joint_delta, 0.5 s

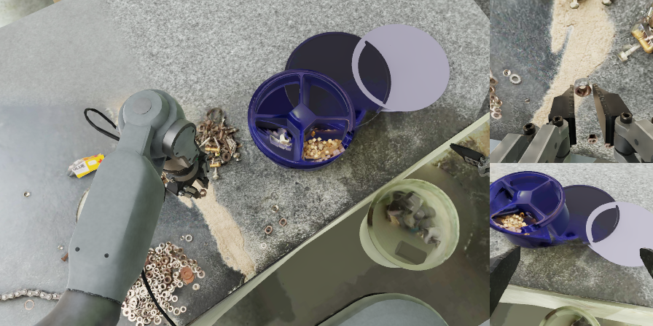R joints -115 79 73 135 18 -31 -41, 295 -331 245, 77 20 -60, 25 -97 0, 100. L joints 11 -63 37 -74 -154 21 -86, 457 105 68, -19 -10 -98, 47 -88 0, 16. Camera 217 141 1009, 25 -14 -96, -48 -88 0

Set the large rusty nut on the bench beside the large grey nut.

L493480584417504487509484
